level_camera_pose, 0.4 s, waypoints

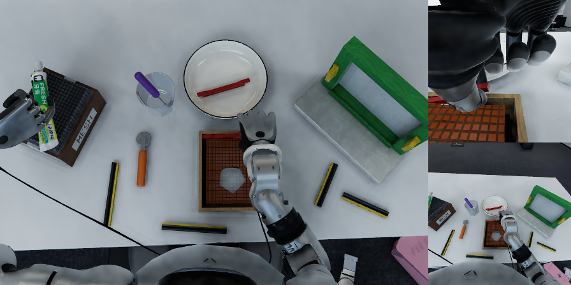R 59 912 256, -26 96 8, 0 8 -100, 7, tips 9 -82 132, 6 -102 132, 13 -74 87, 27 -78 83, 40 -81 75. L -334 778 278, -15 59 80, 98 -3 21, 54, tips -9 62 136, -10 131 133, 5 79 82, 19 82 79, 34 82 75. Camera 947, 0 97 25, 100 0 0
R515728314474596508500508400007t500500500i500500500m500500500r500500500l500500500 L417695320485559580598497521054t500500500i500500500m500500500r500500500l500500500

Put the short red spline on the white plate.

R514720314481598509499509400000 L417695320485559580598497521058
